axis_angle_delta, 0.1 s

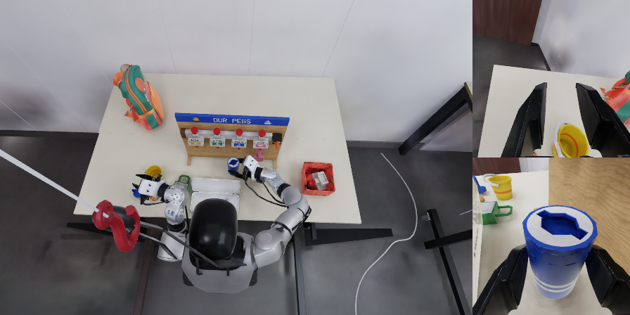R 361 -22 81, 35 90 -24, 93 -36 1, 50. L 230 318 201, 35 93 -12, 89 -29 34, 27. Camera -107 -45 1069, 46 1 -89, 4 -100 1

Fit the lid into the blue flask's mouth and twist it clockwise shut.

right gripper: 0.8
left position: -0.5 0.4 -1.1; rotation: -0.85 0.24 0.48 10.9; gripper: 2.7
